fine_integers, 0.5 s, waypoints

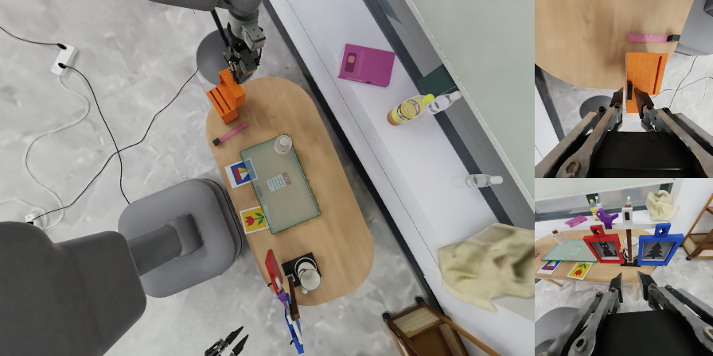R 167 -343 213, 81 15 -57, 19 -98 0, 29. L 462 482 172, -23 -4 -97, -96 -16 24, 21. Camera 411 54 841, 2 6 -100, 93 -37 0
16692,-34270,21270,-26975,-2615,-14145,2919,46167,48225,17182,22497,-19022,-2242,2053

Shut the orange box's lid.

16693,-34268,21272,-26981,-2623,-14149,3040,46044,48135,16983,22484,-18984,-2250,0
